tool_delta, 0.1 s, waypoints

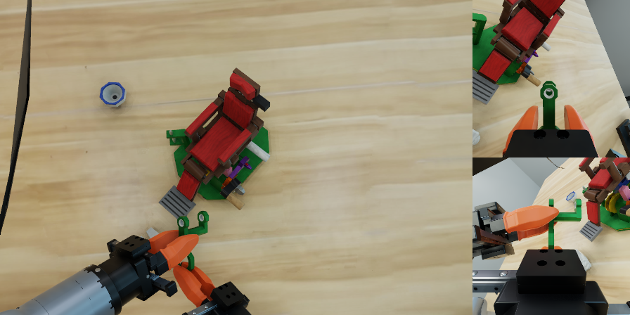R -74 594 22, -66 31 68, 64 70 30, 7. L -74 572 64, 63 57 53, 76 -59 -27, 26. Camera 756, 0 95 30, 100 0 0

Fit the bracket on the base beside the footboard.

R501500499500500500493 L499498503501501500474
